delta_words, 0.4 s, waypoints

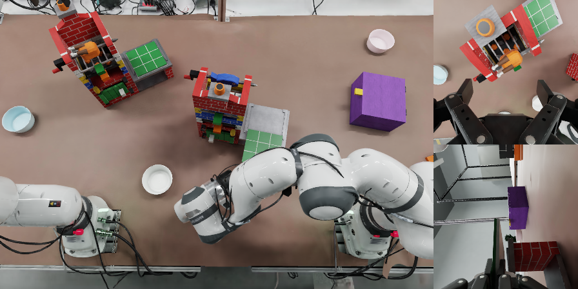R 163 937 255, 84 0 54, 1 100 0, 9. L -466 571 617, 4 100 0, 100 -4 -6, 88. Camera 1063, 0 95 32, 100 0 0

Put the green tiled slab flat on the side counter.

R right 3 down 6 away 17 tipnear 1 ccw 1 close 9 L open 1
